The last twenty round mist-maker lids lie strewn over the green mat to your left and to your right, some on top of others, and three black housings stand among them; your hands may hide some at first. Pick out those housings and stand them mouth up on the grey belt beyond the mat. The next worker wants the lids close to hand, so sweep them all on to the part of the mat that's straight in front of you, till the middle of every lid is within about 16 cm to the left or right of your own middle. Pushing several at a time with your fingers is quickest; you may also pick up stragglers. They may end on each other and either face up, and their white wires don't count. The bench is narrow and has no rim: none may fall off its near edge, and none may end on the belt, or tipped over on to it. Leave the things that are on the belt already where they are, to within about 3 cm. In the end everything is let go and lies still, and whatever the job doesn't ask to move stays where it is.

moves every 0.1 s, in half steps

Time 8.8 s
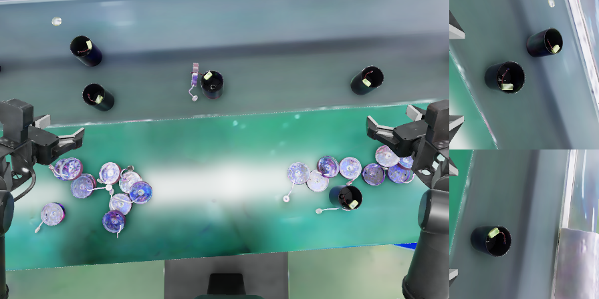C584 R594686290479566572596500528094e594664174 L401689284521582553592502460083e385649179

R467506353498486500500 L427530405458550532500
R467506353498486500500 L436536417465558532500
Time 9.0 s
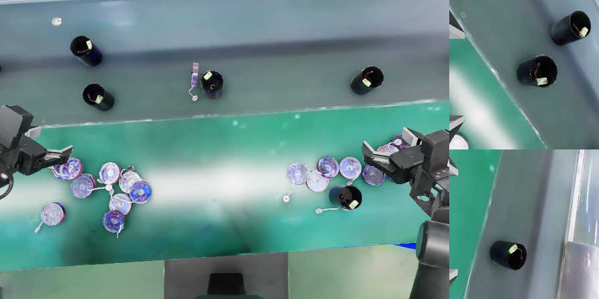C584 R592686279476566571595500532094e592663163 L396691278521589541585505447083e377637178

R467508351498486500500 L444540423469562532500
R467508351498486500500 L448540426473564531500
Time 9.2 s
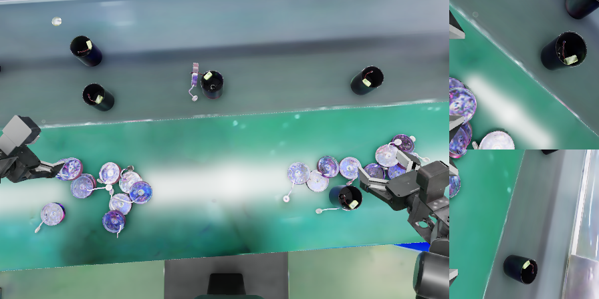C584 R587686262471565570592500539094e585655143 L389695269518595524565507424083e372624177

R471508355496488498500 L455540432477566529500
R473508361496490498500 L457540436477564527500
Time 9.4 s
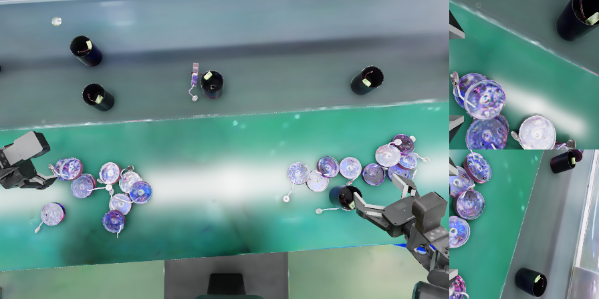C584 R584686248468566568590499543094e578646130 L385699262512598513543507410083e370619176

R479506395496492500500e463390408 L461534444481558523500
R486508427496496500500e493402440 L466530452485556521500
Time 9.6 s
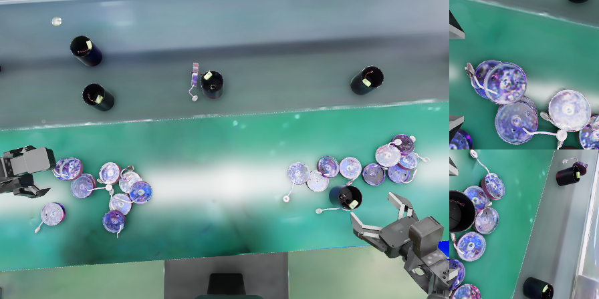C584 R581686239466566567589500545094e574636122 L381702257506600506522504403083e370616175

R494506462 L474522465489542517500
R499504484 L481516477490528510500
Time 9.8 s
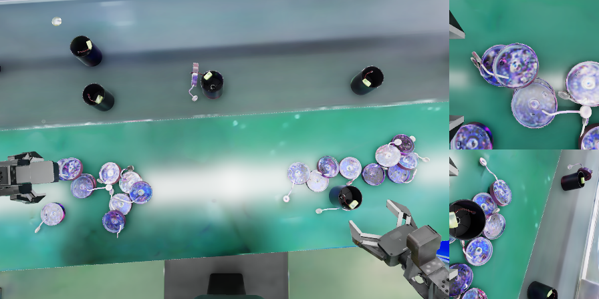C584 R581687235466567566589500546094e575631119 L379704254501600501508501400083e370615175

Re520480497 L490506490496514504500
Re520482497 L494502496
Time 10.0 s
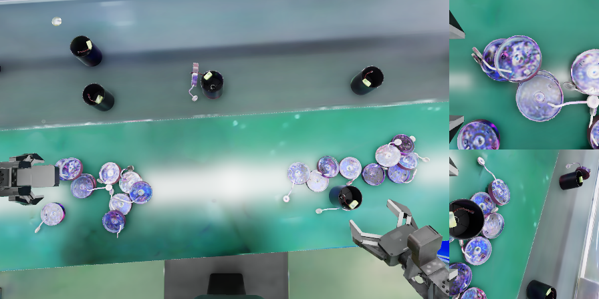C584 R581686236466566567589500546094e576630119 L378705253500600500505500400083e370615175

R500502496
hold
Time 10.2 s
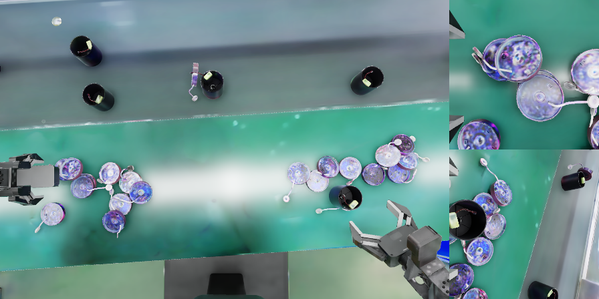C584 R581687235466567566589500546094e577629119 L378705253500600500505500400083e370615175

hold
hold
